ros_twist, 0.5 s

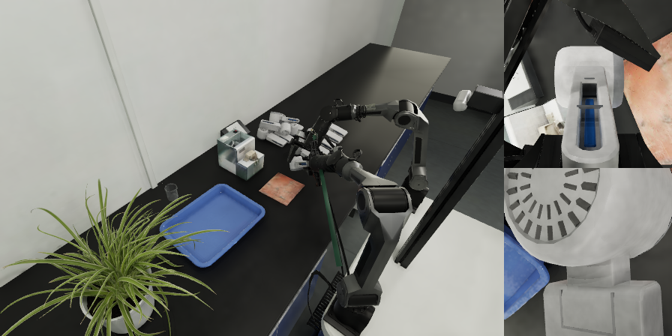R 380 -48 147, 11 56 -82, -72 -53 -46, 83. L 349 -29 178, 68 -42 -61, -49 36 -79, 20. Camera 0 741 842, 48 -60 -64, -78 -62 0

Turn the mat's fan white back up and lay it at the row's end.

right_twist: {linear: {x: 0.000, y: 0.000, z: 0.000}, angular: {x: 0.00, y: 0.00, z: 0.00}}
right_gripper: {position: 0.084}
left_twist: {linear: {x: 0.000, y: 0.000, z: -0.001}, angular: {x: 0.49, y: -0.26, z: -0.45}}
left_gripper: {position: 0.000}
